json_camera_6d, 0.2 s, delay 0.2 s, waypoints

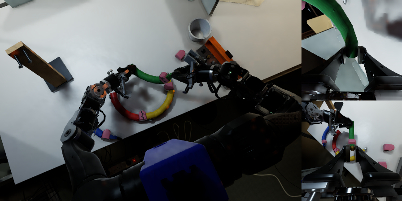R 92 -98 762, -77 -10 63, 47 -75 46, 12. L -79 -131 874, 65 -55 53, -51 21 84, 30. Camera 919, 0 -16 -99
{"right": {"position": [0.092, -0.098, 0.762], "rotation": [-0.422, -0.655, -0.627, 0.474, -0.749, 0.464], "gripper": 0.012}, "left": {"position": [-0.079, -0.131, 0.874], "rotation": [0.567, 0.811, 0.144, -0.509, 0.207, 0.836], "gripper": 0.030}}

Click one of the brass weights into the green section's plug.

{"right": {"position": [0.086, -0.095, 0.771], "rotation": [-0.424, -0.660, -0.620, 0.476, -0.745, 0.467], "gripper": 0.000}, "left": {"position": [-0.078, -0.132, 0.873], "rotation": [0.574, 0.807, 0.142, -0.497, 0.206, 0.843], "gripper": 0.000}}
